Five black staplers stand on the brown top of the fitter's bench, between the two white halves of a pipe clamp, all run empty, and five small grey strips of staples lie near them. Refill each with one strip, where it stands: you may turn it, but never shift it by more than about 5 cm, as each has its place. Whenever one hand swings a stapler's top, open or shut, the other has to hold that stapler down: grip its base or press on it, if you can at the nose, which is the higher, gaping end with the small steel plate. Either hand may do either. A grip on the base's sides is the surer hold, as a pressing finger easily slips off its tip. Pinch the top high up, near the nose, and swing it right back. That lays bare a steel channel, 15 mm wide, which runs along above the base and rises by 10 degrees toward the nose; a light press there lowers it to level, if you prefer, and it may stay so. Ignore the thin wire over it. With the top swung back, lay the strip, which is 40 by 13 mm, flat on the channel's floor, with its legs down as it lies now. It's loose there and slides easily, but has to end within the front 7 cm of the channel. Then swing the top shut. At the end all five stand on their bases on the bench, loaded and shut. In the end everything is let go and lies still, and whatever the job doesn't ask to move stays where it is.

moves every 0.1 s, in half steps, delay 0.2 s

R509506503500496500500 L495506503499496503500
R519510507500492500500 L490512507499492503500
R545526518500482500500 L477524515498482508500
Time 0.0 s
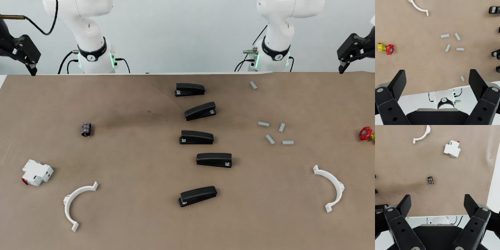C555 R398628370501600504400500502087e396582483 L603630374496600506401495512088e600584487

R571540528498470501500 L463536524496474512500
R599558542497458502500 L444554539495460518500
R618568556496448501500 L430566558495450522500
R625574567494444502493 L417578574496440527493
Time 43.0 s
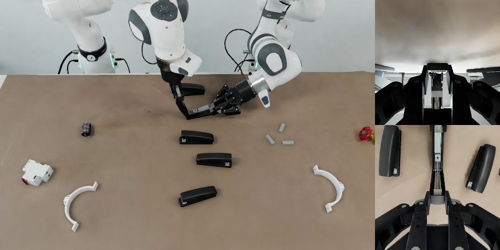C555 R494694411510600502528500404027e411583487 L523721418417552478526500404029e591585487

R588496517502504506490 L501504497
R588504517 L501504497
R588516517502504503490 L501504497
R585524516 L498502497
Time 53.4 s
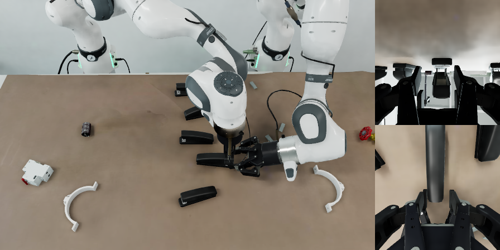C555 R535712363513599500510499599049e447623451 L535719364415552511487501401049e592608448

R503506493 L488516486499494498500
R503506493 L488516486499494498500
R503506493 L488516486
R502506496 L490514488
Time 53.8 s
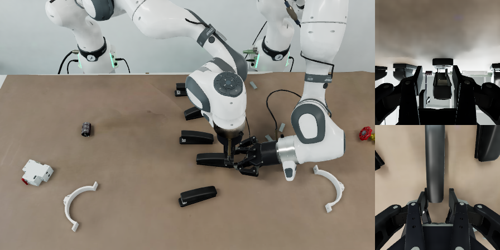C555 R535712363513599500511499599045e447623451 L535719364415552511487501401045e592608448

R499504498 L491510489
L495506492
L500502493
R499498503 L503498493
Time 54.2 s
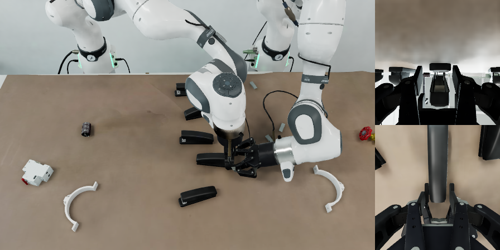C555 R535713362514599498511500599045e447623451 L533721363415552509490501401045e591608448

R499496503 L503496493
R499496503 L501496494
R499496503 L499496496
R499496503 L498496497
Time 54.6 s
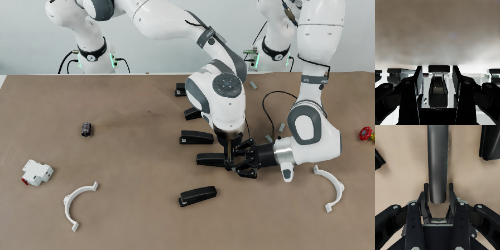C555 R535713362514599498511500599045e447623451 L533722363415552509490501400045e591609448

R499496503
R499496503
R498496504
R498498504
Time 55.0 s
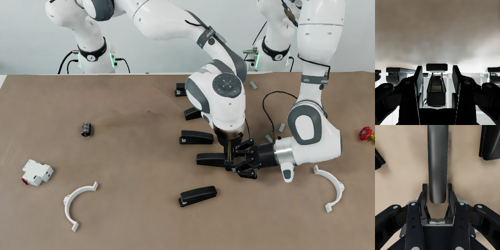C555 R535713362514599498511500599045e447623451 L533721362415553508490500400045e590609448

hold
hold
hold
hold
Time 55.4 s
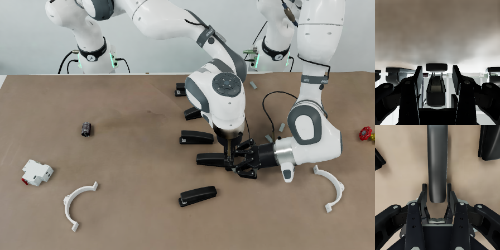C555 R535713362514599498511500599045e447623451 L533721362415553508490500400045e590609448

R502500499500498500460 L501500502500502500460
R502500499500498500460 L501500502500502500460
R502500499500500500460 L501500502500500500460
R502500499500500500472 L501500502500500500471
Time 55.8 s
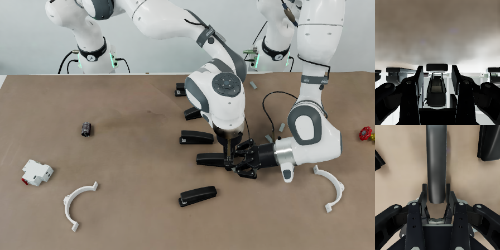C555 R535713362514599498511500599028e447623451 L533721362415552509490500401029e590609447

R501500497500500500474 L501500502500500500471
R501500497500500500474 L501500502500500500471
R501500497500500500474
hold
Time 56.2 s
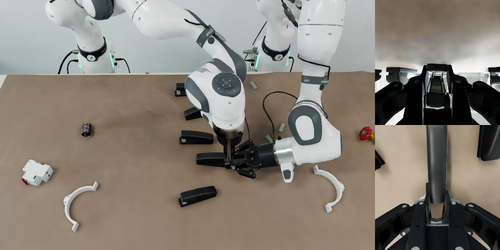C555 R535713363514599498511500599026e446622451 L533721362415552509490501401029e590609447

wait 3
R499488498499500491490
R496478498497500481490
R490462499496500464490
R482450502494500454490 L495500503
R470442505493502449490 L492500505
R462440508492504448490 L488500508
R456440510492504448490 L487500509
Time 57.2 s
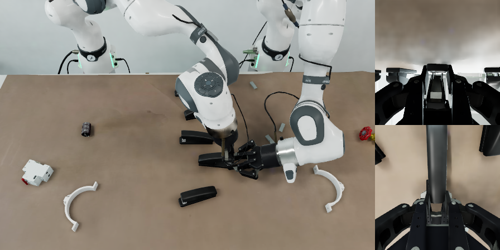C555 R536708362534594498509499600026e439615451 L535721361415553508491500400029e591609447

R453442509490504449490 L488502508
R443440508492504462490 L490502507
R436440508493504478490 L494502506
R429442508495504492490 L502504503
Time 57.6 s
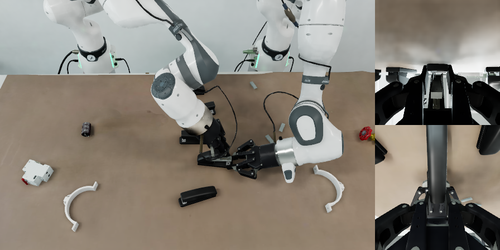C555 R530701363558581496509498600026e429605453 L533721362415552509490500401029e590609447

R422442505495504496490 L513506498
R413450506496504498490 L519506497
R405458508 L519506497
R397472507 L518506498
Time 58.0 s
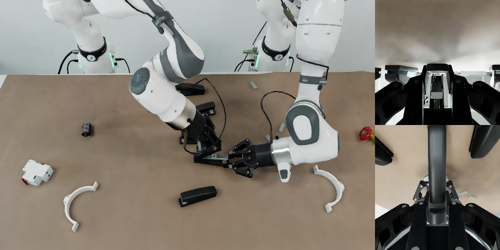C555 R522695364561579495510499600027e422599457 L531720363415551510489500401029e590609447

R394482510 L513504498
R393496512 L509502499
R393504512 L506500501
R396518513 L506500501
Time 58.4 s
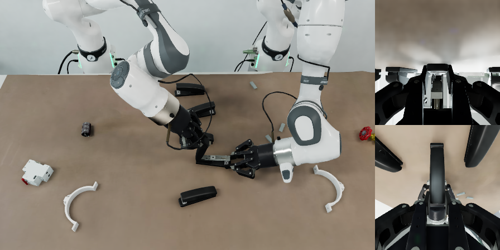C555 R512693365562578494510500600027e418595461 L532721362415552509490501401029e590609447

R398528512 L506500501
R401540512 L506500501
R405550512 L506500501
R411560513 L506500501
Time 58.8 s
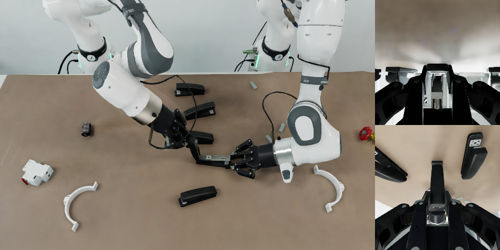C555 R500695366562578494510500600027e413592463 L533721362415552509490501401029e590609447

R419564512 L506500501
R436552511 L504500499
R449552510 L504500499
R458552506 L504500499
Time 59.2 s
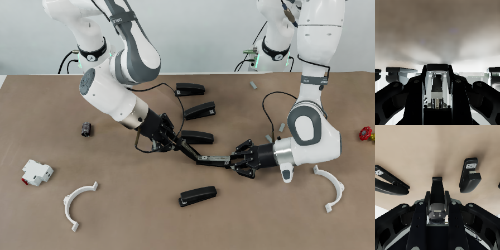C555 R492702367563578494510500600027e412591463 L533721362415552509490500401029e590609447

R463554505 L504500499
R464554504 L504500499
R471546503 L504500499
R475542502 L504500499
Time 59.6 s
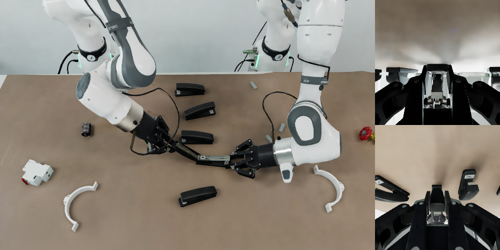C555 R488707367563578494510500600026e411592462 L533721363415552509489500401029e590609447

R479542501 L504500499
R482544502 L504500499
R482542502 L504500499
R484544501
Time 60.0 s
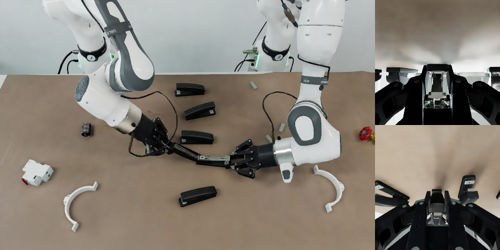C555 R487709367563578494509500600026e411592461 L533721363415552509489500401029e590609447

R484544501
R485542503501502504540
R485538503501502504540
R487536502501502504540
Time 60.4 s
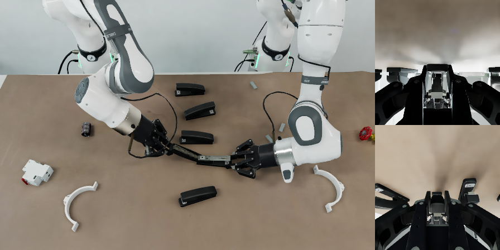C555 R487711367563578494510500600026e411593460 L533721362415552509490500401029e591609447

R488528500501502502530
R493518497501504502518
R494512494500504500506 L496500501
R495510496 L496500501
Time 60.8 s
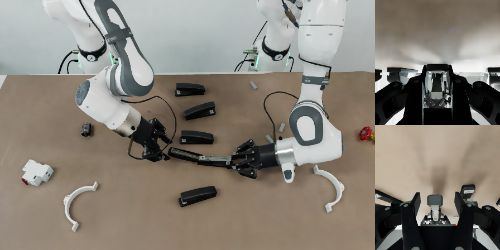C555 R486714368562579494510500600063e411594459 L534721362415552509490500401029e591609447

R496506498 L496500501
R497504499 L496500501
L496500501
L496500501
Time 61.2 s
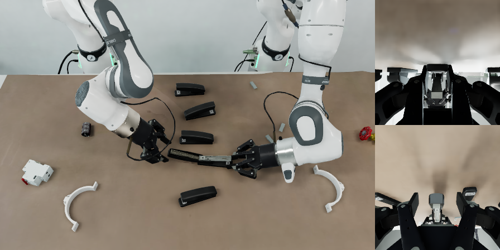C555 R485715368562578493511500599066e412594459 L534721362415552509490500401029e591609447

L496500501
L496500501
L496500501
L496500501
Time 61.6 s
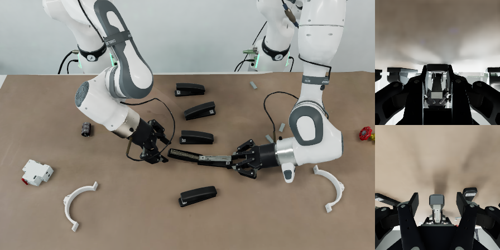C555 R485715368562578493511500599066e412594459 L534721362415552509490500401029e591609447

L496500501
L496500501
L496500501
L496500501
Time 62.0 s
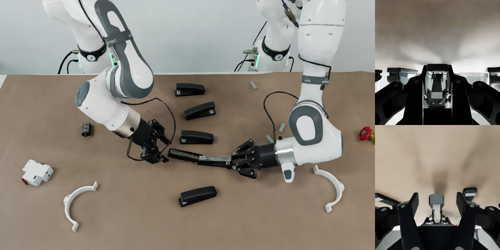C555 R485715368562579493511500599066e412594459 L534721362415552509490500401029e591609447

hold
hold
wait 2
L498500501500500500529
L500500500500500500529
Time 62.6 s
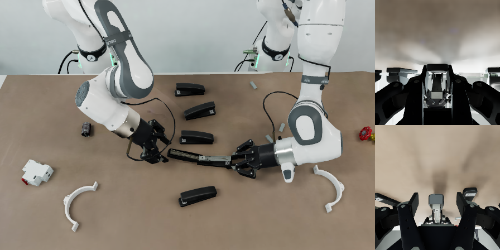C555 R485715368562579493511500599066e412594459 L533721362415553509490500401029e591609447

L512494497500500500529
L524486496501500502521
L549466492501500502509
L573446488
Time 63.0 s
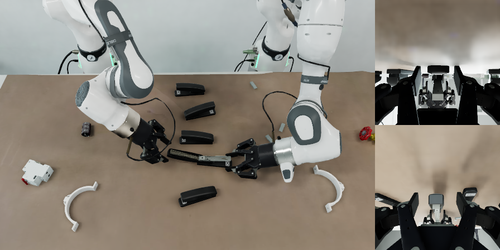C555 R485715368562579493511500599066e412594459 L534722363416553509490501401058e591608448

L574412490499502503500
L568382494498504504500
L561380510485512491500
L557388525473520477500
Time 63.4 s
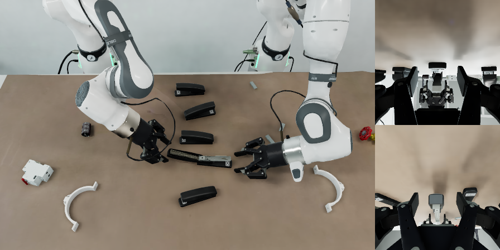C555 R485715368562579493511500599066e412594459 L542716361417556509490500401058e593605451

L557418544463530465495
L558444555457534456495
L555468562455542453493
L555482566454546451500
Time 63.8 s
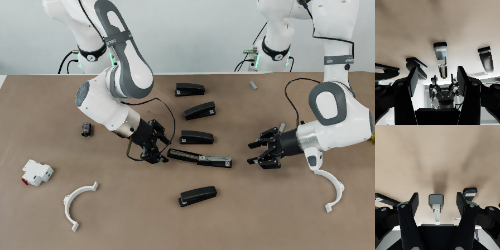C555 R485715368562579493511500599066e412594459 L550705363427568509479490403056e594598459

L558490567458552451495
L562492565463554450500
L564498565467556450500
L565504563472558449500
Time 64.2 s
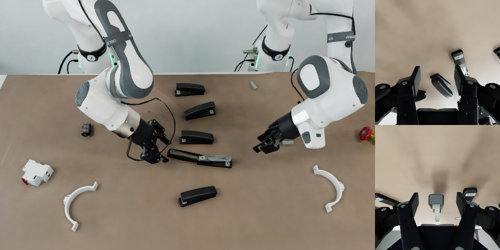C555 R485715368562579493511500599066e412594459 L559704372455589506449480417049e593590473

L563518564478556452500
L560530563483554456500
L553544556489544464500
L549554549493536471500
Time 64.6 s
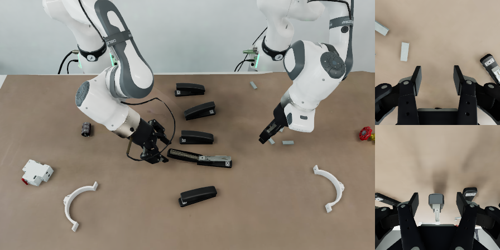C555 R485715368562579493511500599066e412594459 L567707379484599502423489437049e594586481

L540554539499526479500
L534552530500518486500
L526538519502512492500
L523530509501508494500
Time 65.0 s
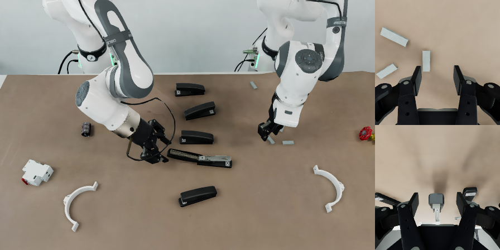C555 R485715368562579493511500599066e412594459 L572715386497600500413498450049e594585483

L518520502502504496500
L516512499
L513508498
L512504497
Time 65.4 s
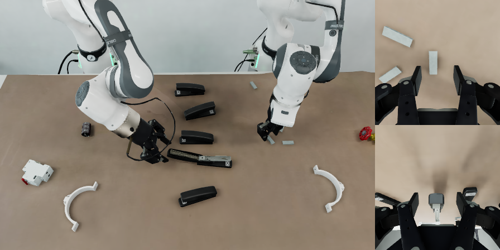C555 R485715368562579493511500599066e412594459 L573718387499600499412499452049e594586483

L512504497
L512504497
L512504497
L512504497
L511502495
L508500495
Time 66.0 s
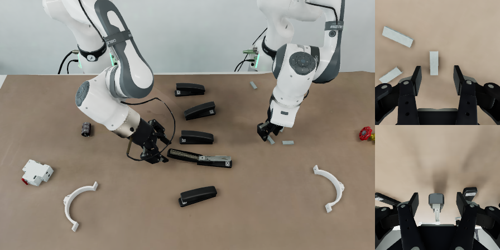C555 R485715368562579493511500599066e412594459 L574719388499600500412499453049e594586483

L506498494
L502496496
L501496497
hold
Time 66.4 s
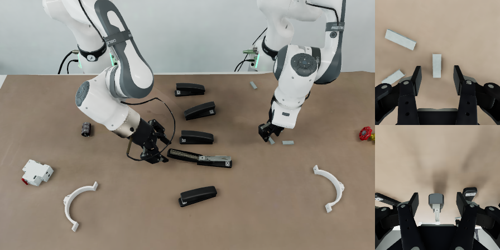C555 R485715368562579493511500599066e412594459 L575719387500600500412500453049e594586482

hold
hold
hold
hold
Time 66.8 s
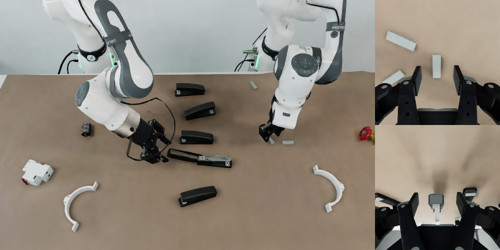C555 R485715368562579493511500599066e412594459 L575719387500600500412500453049e593586482

L498506501
L498512501
L498516501
L499516498
L498516497
L497516495
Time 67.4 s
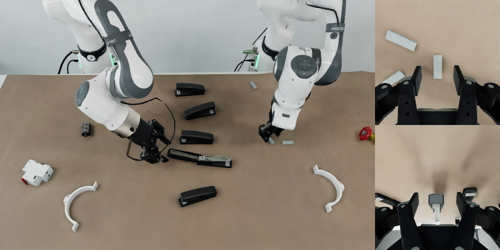C555 R485715368562579493511500599066e412594459 L575720388500600502412501453049e593586481

L496514493
L495516492
L495516492
L495516492
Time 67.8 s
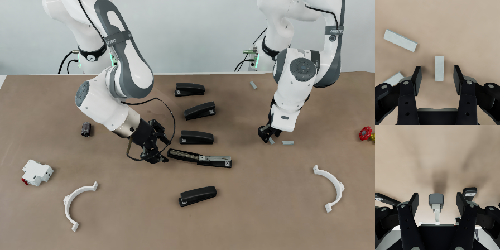C555 R485715368562579493511500599066e412594459 L575722388501600503412502453049e593587480

L495516492
L494516494
L494518494
L494522494
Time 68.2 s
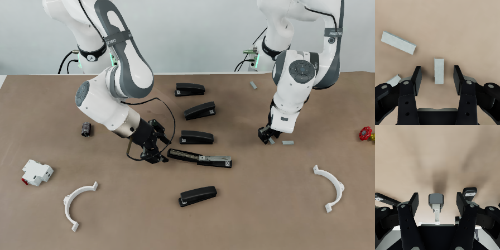C555 R485715368562579493511500599066e412594459 L575723388501600502412502453049e592587479

L500500500500500500500
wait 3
L500498500
hold
L500498500500500500460
L497498499500500500460
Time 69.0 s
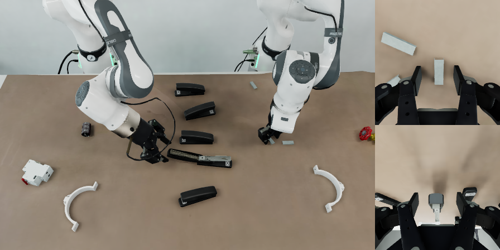C555 R485715368562579493511500599066e412594459 L576723387501600502412502453049e592587479

L498498501500500500460
L501500504500500500470
L502502503500500500484
L502502503500500500489
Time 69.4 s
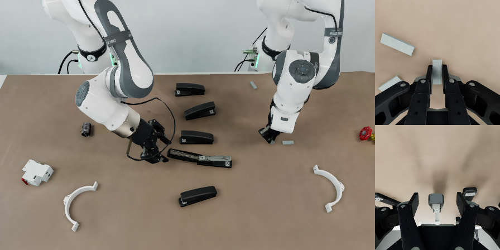C555 R485715368562579493511500599066e412594459 L575723387501600502411502454014e592587479

L501502504500500500489
L501502504500500500489
L501502504
L501502504
L501502504
L501502504
L497490502
L493476500
L482442495500496500490
L472406490500494500490
L446380473496480498490
L426366460495468496490
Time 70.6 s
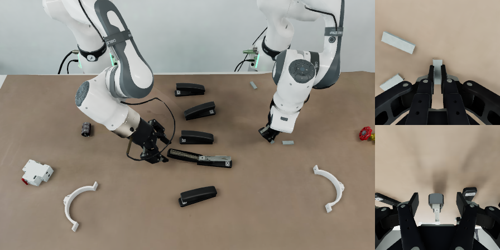C555 R485715368562578493511500599066e412594459 L574720387501600504411503454011e593587480

L398390447493448493490
L376420438493434490490
L360454429492422488490
L352480420491418487490
